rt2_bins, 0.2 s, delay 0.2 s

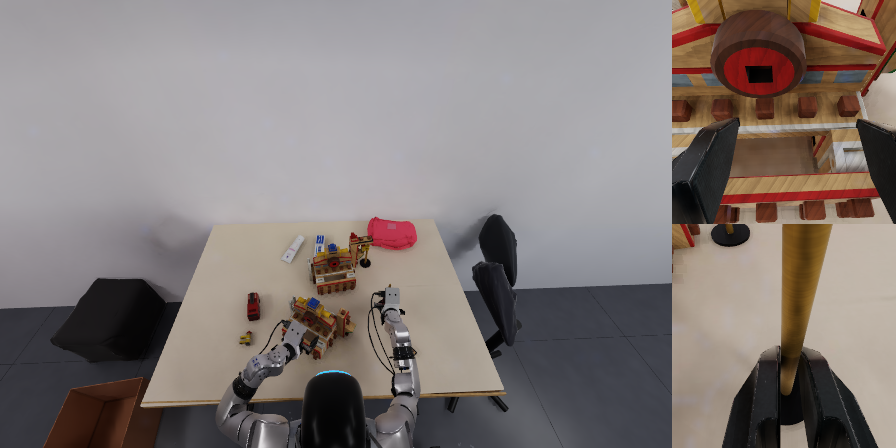R 452 -200 68, 87 -1 -50, -2 -100 -1, 9. L 292 86 118, 74 -47 -49, -53 -85 1, 66. Camera -61 -8 1004, 70 1 -72, 2 -100 1

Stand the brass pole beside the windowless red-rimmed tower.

0 128 128 135 128 128 128 255 128 127 128 128 127 128 46
